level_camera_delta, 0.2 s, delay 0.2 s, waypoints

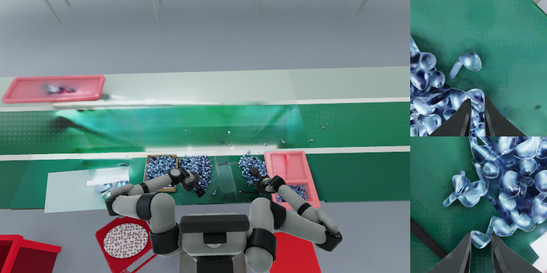R 272 1247 440, -21 95 23, 75 1 66, 19. L -99 1243 437, 8 99 -7, -79 2 -62, 12. Camera 1260, -2 85 53, 100 2 0

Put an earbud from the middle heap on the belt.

R502500501501501500495 L496504497499500501494
